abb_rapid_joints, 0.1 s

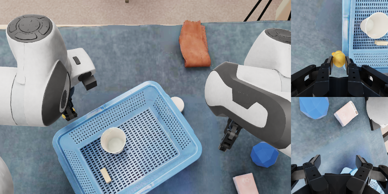R joints -3 -11 13 -157 12 124 66, 281 -174 125, -38 6 -92, -86 33 38, 72. L joints 14 -34 -18 -169 -9 130 12, 288 254 176, -9 6 -99, -78 -62 4, 25. Camera 81 20 891, 35 5 -94, 13 -99 0
T_ROB_R: MoveAbsJ [-2.6,-11.4,13.2,-157.4,12.1,123.9,66.3], vmax, fine, tool0;
T_ROB_R: g_MoveTo 71.7;
T_ROB_L: MoveAbsJ [13.9,-34.4,-17.9,-168.6,-8.6,129.9,11.9], vmax, fine, tool0;
T_ROB_L: g_MoveTo 25.2;

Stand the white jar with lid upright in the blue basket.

T_ROB_R: MoveAbsJ [0.0,-6.4,12.6,-152.6,18.1,125.7,51.6], vmax, fine, tool0;
T_ROB_R: g_MoveTo 71.9;
T_ROB_L: MoveAbsJ [9.4,-37.5,-20.6,-169.1,-12.2,125.7,7.5], vmax, fine, tool0;
T_ROB_L: g_MoveTo 0.2;
